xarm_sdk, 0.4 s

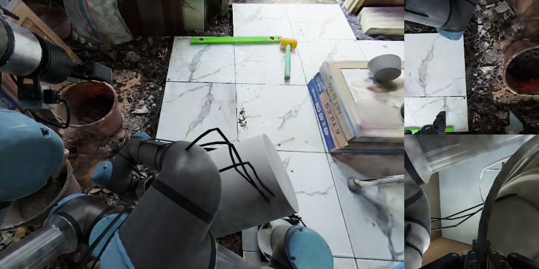R 153 51 257, 7 -84 53, 4 -53 -85, 8. L 374 317 431, 49 -1 -87, 0 100 -1, 87. Camera 68 9 770, 43 5 -90, 6 -100 -2
right.set_servo_cartesian([153.4, 51.1, 256.8, -57.8, -0.3, -175.5])
right.set_gripper_position(82)
left.set_servo_cartesian([373.9, 316.8, 431.2, -179.5, 29.5, -179.7])
left.set_gripper_position(845)

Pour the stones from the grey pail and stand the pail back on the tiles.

right.set_servo_cartesian([149.1, 63.8, 288.9, -55.1, 0.5, -175.5])
right.set_gripper_position(0)
